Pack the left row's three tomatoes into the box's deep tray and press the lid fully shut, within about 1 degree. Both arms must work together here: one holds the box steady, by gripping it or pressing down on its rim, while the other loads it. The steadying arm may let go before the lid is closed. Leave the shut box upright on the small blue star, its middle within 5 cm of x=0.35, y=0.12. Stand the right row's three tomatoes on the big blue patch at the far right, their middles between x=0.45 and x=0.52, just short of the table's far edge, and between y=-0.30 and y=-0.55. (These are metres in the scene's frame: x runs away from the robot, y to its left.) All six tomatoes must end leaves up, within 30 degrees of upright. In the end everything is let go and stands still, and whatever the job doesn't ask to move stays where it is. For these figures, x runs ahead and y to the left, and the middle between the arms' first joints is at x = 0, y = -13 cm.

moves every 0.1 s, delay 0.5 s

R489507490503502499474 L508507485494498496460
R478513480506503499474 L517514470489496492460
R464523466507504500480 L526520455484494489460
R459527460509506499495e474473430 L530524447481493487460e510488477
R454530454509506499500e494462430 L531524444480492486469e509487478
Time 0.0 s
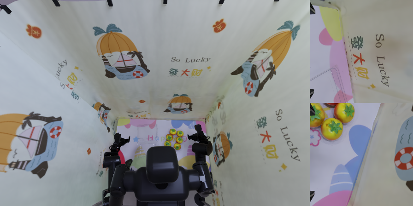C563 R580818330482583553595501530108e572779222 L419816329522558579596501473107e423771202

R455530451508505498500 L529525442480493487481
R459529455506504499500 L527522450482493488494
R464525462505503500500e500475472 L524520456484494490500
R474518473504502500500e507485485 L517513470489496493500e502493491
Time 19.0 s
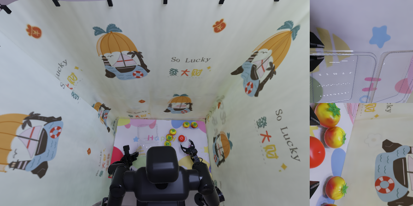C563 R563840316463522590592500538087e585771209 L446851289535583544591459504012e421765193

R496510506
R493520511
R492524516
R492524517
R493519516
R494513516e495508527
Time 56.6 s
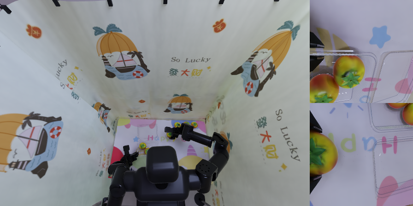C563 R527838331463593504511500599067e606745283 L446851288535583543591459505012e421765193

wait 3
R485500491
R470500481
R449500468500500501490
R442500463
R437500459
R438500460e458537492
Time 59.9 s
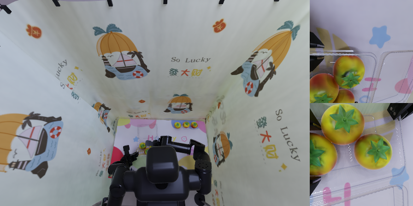C563 R484853303464593504513501599075e575769279 L446851289535583544591459505012e421765193

R536503548506521517466
R536505551507522518481e529504460
R535511547506520518500e516507463
R533517543505519517500
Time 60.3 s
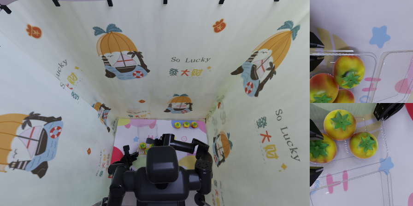C563 R487838314451586515525497597027e585768274 L446851289535583544591459505012e421765193

R522532530503513511500
R511543517501507505500
R499540507
R495535503
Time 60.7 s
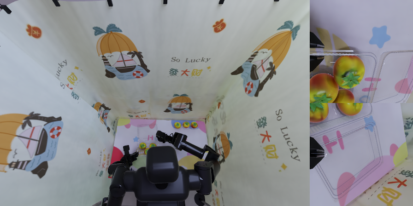C563 R498838333439570538550496587000e593769264 L446851289535583544591459505012e421765193

R487517503
R482504503
R486487505
R494478504
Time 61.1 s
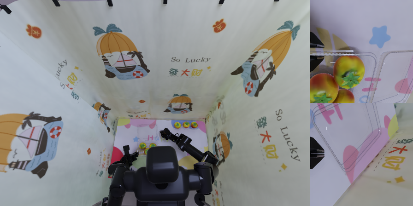C563 R504852342438561549561499579000e589773259 L446851289535583544591459505012e421765193

R498464502e514496494
R500456500e517495492
R500454489
R502457480
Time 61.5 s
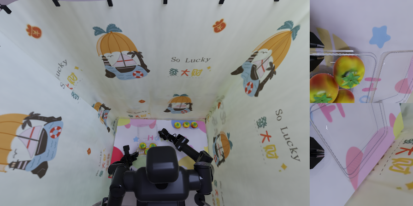C563 R498856343438562548561500579000e584775260 L446851289535583544591459505012e421765193

R502465468
R503471461
R503484455
R503493453e515495469
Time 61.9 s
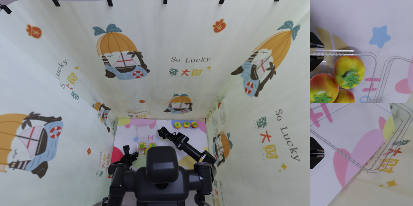C563 R498840342438562549561499579000e589773257 L446851288535583543591459505012e421765193

R503501462e509497473
R502504472
R503503487
R501501494
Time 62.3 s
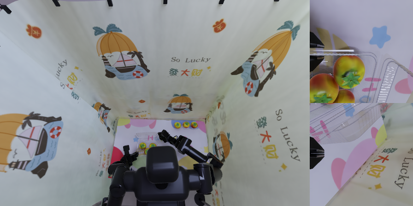C563 R499827326438561549561499579000e598770249 L446851288535583543591459505012e421765193

hold
hold
hold
hold
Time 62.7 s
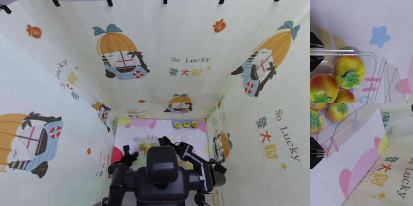C563 R499828317438561548561500579000e601769243 L446851288535583543591459505012e421765193

L500500500500500500521
L500500500500500500521
L499500500500500500515
hold
hold
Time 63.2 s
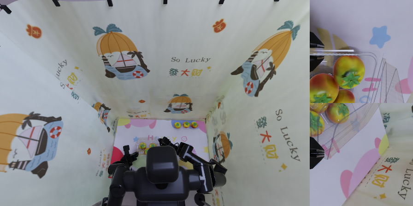C563 R499828317438561548561500579000e601769242 L446851288535583543591459505012e421765193

hold
hold
R501504494 L494485490
R501507487 L488469481
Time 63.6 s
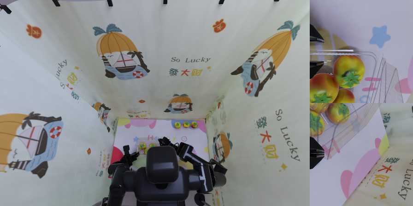C563 R499828316438562548561499579000e601768241 L446851288535583543591459504031e421763191

R502511482 L486466468
R502512482499499500500 L489469459
R502518480 L494478463e491458471
R502523478 L497486473e490467481
R502525480 L498494486
R501522485 L499498494
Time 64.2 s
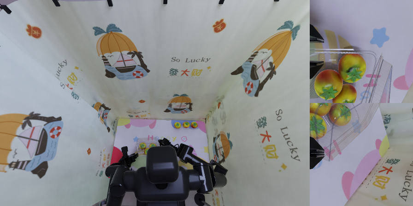C563 R499830312437561548561499579000e602768239 L442840280536582544591458504031e419755185

R499499489
R498477491
R485475485 Le492497501
R473484478e486509485 Le491496502
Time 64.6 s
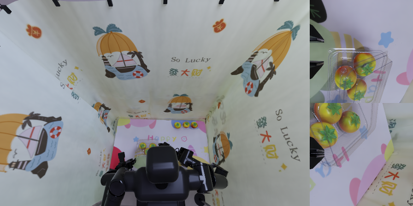C563 R500838305437561548560499580000e602768236 L441835271535583543591459505031e417745177

R467496470e478514482
R469503472
R480514480
R489518487
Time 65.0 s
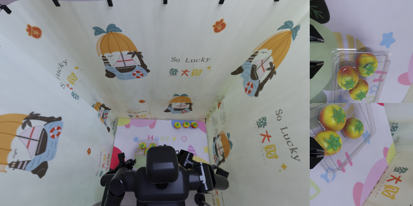C563 R497833300438562548560498580000e601768232 L441834271535583544591459504031e416744177

R497518495
R499517497
R500510499
R500505499 Le495498501
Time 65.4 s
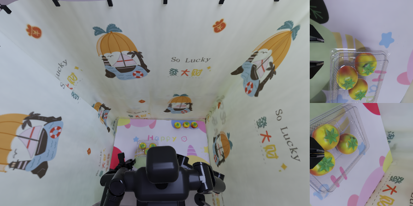C563 R487834291437561548560500580000e596771229 L441834271535583544591459504031e415743177

R501504499 Le495498501
R501504499
R501504499
R501504499
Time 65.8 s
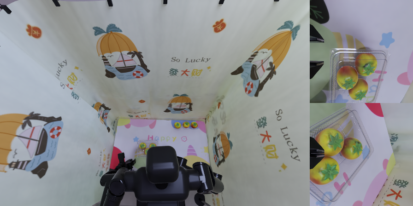C563 R486839290437560548561500580000e594772228 L441834271535583544591459504031e415743177

R501504499
R501504499
R502496498498502499540
R504487497498504498540
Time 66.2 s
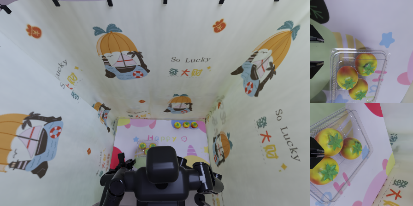C563 R486839290437560548560500580000e594772227 L441834271535583544591459504031e414743177

R509493493499511499540
R515504491498517499540
R513511487497515498540
R508508491498511499540
R504504496499505500533
R501502498499502500519
R500500501500501500508
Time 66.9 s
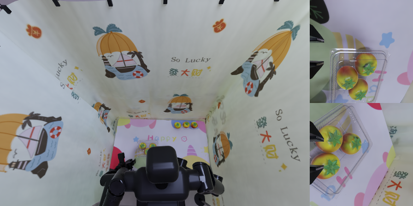C563 R490837288446563556572499570052e593771223 L441834271535583544591459504031e414743178

hold
hold
hold
R503507499500500500488
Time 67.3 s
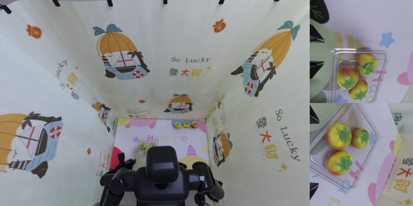C563 R492839285452565560578500563098e591771217 L441834271535583544591459504031e414743178

R506513497500501500488
R504524498499500500491
R499532500
R492524508
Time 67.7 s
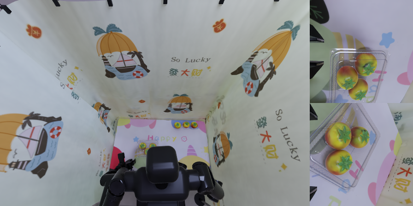C563 R492839285452564560578500563099e591771217 L441834271535583544591459504031e414743178

R487513511
R480504516
R477502517
R471499521
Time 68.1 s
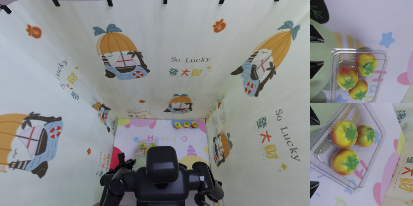C563 R493849285453565560578500562088e588773218 L441834271535583544591459504031e414743178

R467499522e468512512
R465499523e466512514
R466499524
R466499525
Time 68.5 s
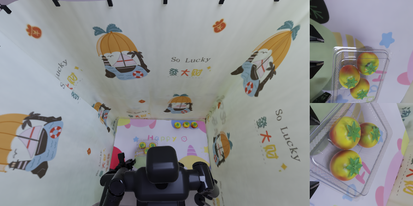C563 R487851291453565560579500562088e581776221 L441834271535583544591459504031e414743178

R465499524
R466499523
R466499522
R473499518e480501528
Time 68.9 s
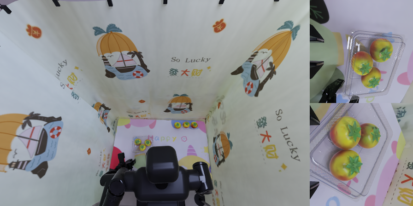C563 R474851300453565560579500562088e569781227 L441834271535583544591459504031e414743178

R480499513e488500527
R490499509
R496499503
hold
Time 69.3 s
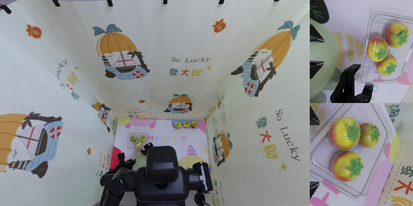C563 R460851309453565560579500562088e558783235 L441834271535583544591459504031e414743178

hold
R508492491
R517485481
R529475475
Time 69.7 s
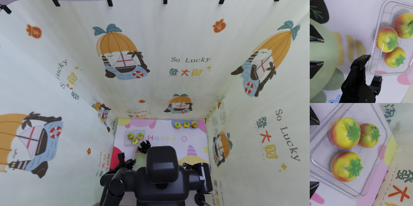C563 R456851313452565560578500562088e553783241 L441834271535583544591459504031e414743178

R537468474
R534468479e543493487
R530473483e536492491
R520481488
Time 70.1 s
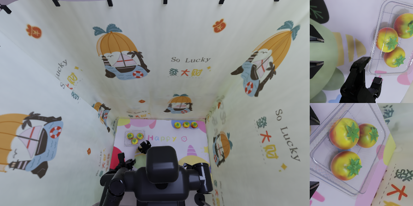C563 R458848310452564560578500562088e558782239 L441834271535583544591459504031e414743178

R514488490
R508494496
R504499499
hold
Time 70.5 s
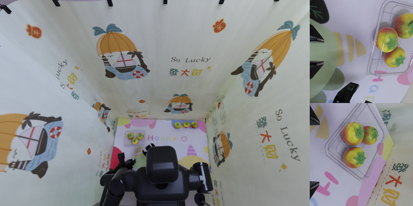C563 R472835301452564560578500562088e572781232 L441834271535583544591459504031e414743178

hold
hold
hold
hold
